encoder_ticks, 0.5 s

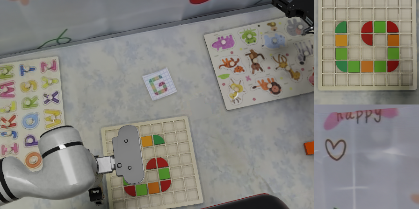R joints 10 115 -55 -86 -109 -50 122, 519 -332 239, 94 24 -24, 24 -97 -2, 64. L joints -55 -79 129 116 104 94 -167, 230 160 137, -1 0 -100, -99 10 1, 64. Camera 127 58 976, 27 -7 -96, -24 -97 0
2160,3360,1418,1066,807,1474,3432,64,1420,1153,3521,3371,3233,3121,143,64

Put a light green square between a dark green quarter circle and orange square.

done
